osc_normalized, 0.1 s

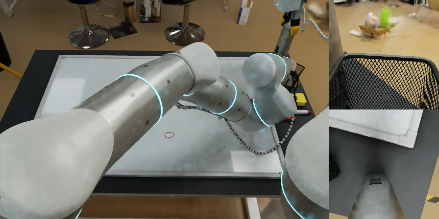R 998 -491 180, -6 -2 -100, 97 22 -6, 55. L 857 -481 60, 59 -61 -53, -72 -70 0, 82. Camera 59 30 833, 64 -2 -77, -3 -100 0

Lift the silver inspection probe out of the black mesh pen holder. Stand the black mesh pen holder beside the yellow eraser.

[0.003, 0.002, -0.004, 0.000, 0.000, 0.000, -0.37, 0.000, 0.000, 0.000, 0.000, 0.000, 0.000, -0.63]
